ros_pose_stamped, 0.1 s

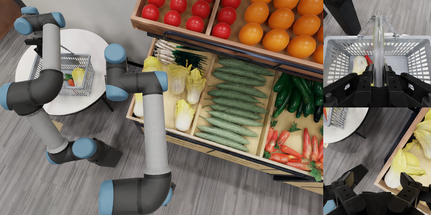R 368 177 488, 1 15 -99, 65 -75 -10, 85. L 342 743 314, -45 -22 -87, -44 90 0, 17. Camera 94 -199 1331, 29 16 -94, 48 -88 0
right_pose: {position: {x: 0.3676, y: 0.1774, z: 0.4879}, orientation: {x: -0.935, y: -0.347, z: -0.032, w: 0.066}}
right_gripper: {position: 0.0847}
left_pose: {position: {x: 0.3418, y: 0.7434, z: 0.3143}, orientation: {x: 0.220, y: -0.940, z: 0.058, w: 0.253}}
left_gripper: {position: 0.0175}

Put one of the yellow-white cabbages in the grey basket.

right_pose: {position: {x: 0.3675, y: 0.1774, z: 0.4879}, orientation: {x: -0.935, y: -0.347, z: -0.031, w: 0.066}}
left_pose: {position: {x: 0.3414, y: 0.7425, z: 0.3116}, orientation: {x: 0.220, y: -0.940, z: 0.058, w: 0.253}}
left_gripper: {position: 0.0003}
